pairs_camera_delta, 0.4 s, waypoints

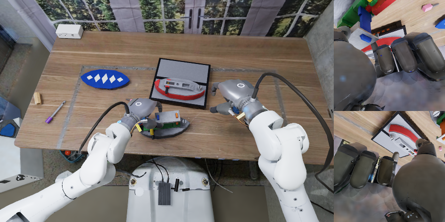R 166 -32 679, -12 27 95, -22 93 -30, 42, tips -71 -138 228, -69 -192 229, -31 -144 132, -12 -150 119, 3 -158 114. L -31 29 772, 28 38 88, -12 -90 42, 44, tips -72 138 223, -71 194 223, -29 146 128, -12 151 120, 5 160 111. Camera 855, -2 -42 -91

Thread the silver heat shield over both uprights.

R: position x=+0 y=+0 z=+0 grip=+2 thumb thumb_x=+0 thumb_y=+0 thumb_z=+0 index index_x=+0 index_y=+1 index_z=+0 ring ring_x=+0 ring_y=+0 ring_z=+0 | L: position x=+1 y=+7 z=+13 rotation rx=-0.3 ry=+0.0 rz=-0.1 grip=-44 ring ring_x=+0 ring_y=+0 ring_z=+0
